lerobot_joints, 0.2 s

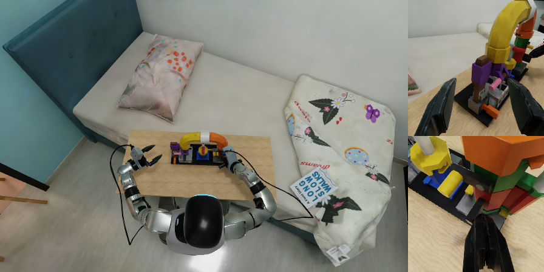R joints -47 -65 34 -12 75 52 -6, 349 -109 177, 63 44 -64, 55 -84 -3, 1. L joints -18 27 31 19 -23 8 -77, 329 221 264, 67 -74 0, -74 -67 0, 60. Camera -105 -14 1226, 48 1 -87, 6 -100 2
{"right_j1.pos": -46.8, "right_j2.pos": -65.3, "right_j3.pos": 34.2, "right_j4.pos": -12.2, "right_j5.pos": 75.2, "right_j6.pos": 52.2, "right_j7.pos": -6.4, "right_grip.pos": 1, "left_j1.pos": -18.5, "left_j2.pos": 27.1, "left_j3.pos": 31.5, "left_j4.pos": 18.9, "left_j5.pos": -22.7, "left_j6.pos": 8.1, "left_j7.pos": -77.3, "left_grip.pos": 76}

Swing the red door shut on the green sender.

{"right_j1.pos": -46.0, "right_j2.pos": -67.0, "right_j3.pos": 33.6, "right_j4.pos": -12.3, "right_j5.pos": 75.1, "right_j6.pos": 51.6, "right_j7.pos": -4.4, "right_grip.pos": 2, "left_j1.pos": -18.5, "left_j2.pos": 27.1, "left_j3.pos": 31.5, "left_j4.pos": 18.9, "left_j5.pos": -22.7, "left_j6.pos": 8.1, "left_j7.pos": -77.3, "left_grip.pos": 75}
